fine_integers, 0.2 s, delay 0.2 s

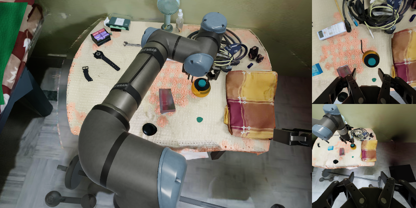R 374 -304 405, 46 1 -89, 2 -100 0, 88. L 699 -113 112, 0 0 -100, -19 -98 0, 74. Camera 149 11 948, 45 4 -89, 9 -100 0
37418,-30438,40469,-30506,-271,-7389,8758,69852,-11305,11230,-31261,3057,53,7443

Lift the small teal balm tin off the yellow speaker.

37418,-30438,40471,-30506,-271,-7390,8760,70957,-13939,10869,-31113,4304,56,7387
